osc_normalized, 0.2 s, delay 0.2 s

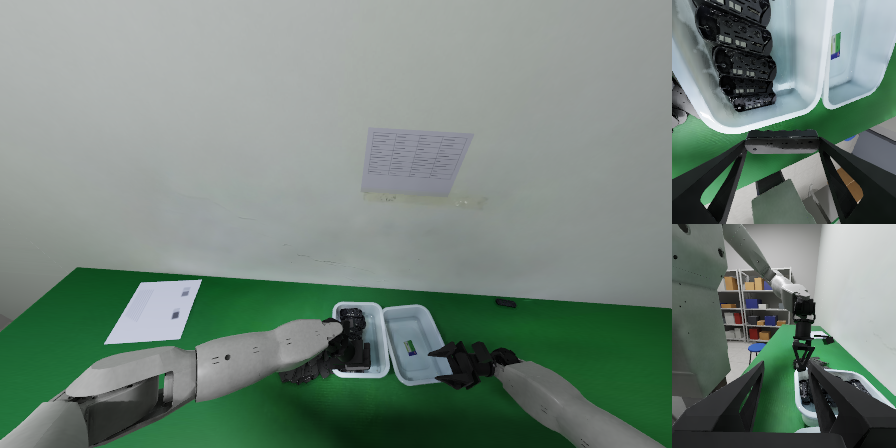R 378 -228 285, -7 99 12, 100 7 0, 54. L 424 -21 159, -4 -41 -91, -8 -91 41, 85. Base. Camera 155 60 985, 76 -1 -65, 0 -100 2

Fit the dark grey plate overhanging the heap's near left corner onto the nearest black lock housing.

[0.000, 0.000, 0.000, 0.000, 0.000, 0.000, -0.22, -0.131, 0.026, 0.059, -0.203, 0.061, -0.032, -0.72, 0.000, 0.000, 0.000]
